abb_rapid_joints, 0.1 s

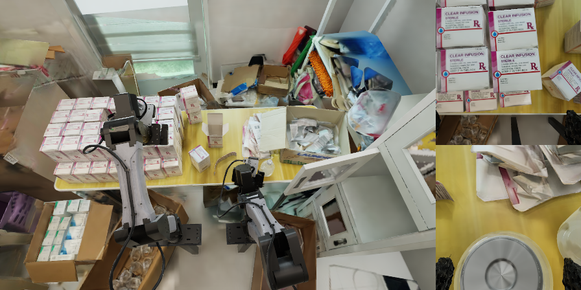R joints 12 53 7 3 18 16, 254 -159 44, 75 -17 -64, -22 -98 1, 84. L joints 11 76 100 -83 5 11, 278 197 322, 50 1 -87, -1 -100 -2, 94. Camera -135 -36 960, 50 1 -87, -2 -100 -2
T_ROB_R: MoveAbsJ [11.5,52.5,7.5,2.6,18.2,15.8], vmax, fine, tool0;
T_ROB_R: g_MoveTo 83.7;
T_ROB_L: MoveAbsJ [11.2,76.4,99.6,-83.4,5.4,10.7], vmax, fine, tool0;
T_ROB_L: g_MoveTo 94.0;

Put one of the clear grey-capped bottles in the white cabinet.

T_ROB_R: MoveAbsJ [11.0,55.5,7.1,5.5,16.2,14.9], vmax, fine, tool0;
T_ROB_R: g_MoveTo 77.6;
